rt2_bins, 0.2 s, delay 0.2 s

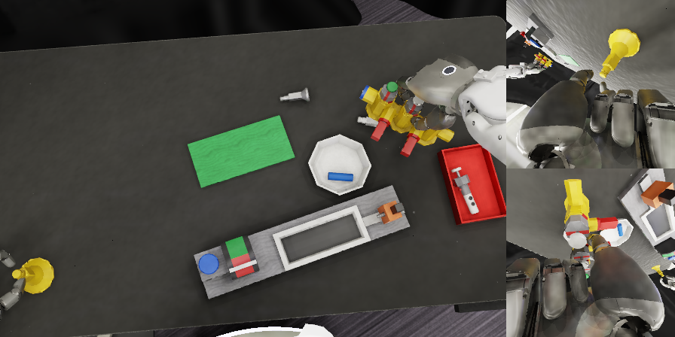R 534 -313 128, -1 0 -100, -99 -15 1, 30, tips -50 -79 199, -47 -117 198, -28 -76 99, -8 -78 92, 10 -84 81. L 312 414 96, 33 -55 -76, 86 51 0, 27, tips -44 81 199, -41 116 199, -19 77 101, 2 79 94, 19 86 84. Camera 241 7 956, 25 -2 -97, -10 -100 0

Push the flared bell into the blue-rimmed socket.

0 128 128 128 128 128 128 255 128 128 128 128 128 128 128 128 128 128 128 128 128 128 128 127 129 108 128 129 128 177 128 128 128 128 128 128 128 128 128 128 128 128 128 128 128
